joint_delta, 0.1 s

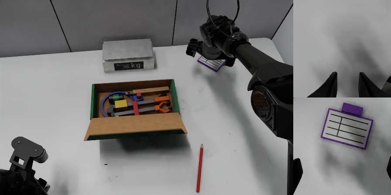R joints 8 131 -110 -19 53 47, 534 -276 82, 39 -22 -90, -48 -88 1, 100. L joints -13 67 -20 -5 35 16, 171 235 72, 19 -12 -97, -51 -86 1, 24. Camera 12 -8 677, 54 -6 -84, -10 -99 0

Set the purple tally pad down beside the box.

R508627290432623684501 L500500500500500500501
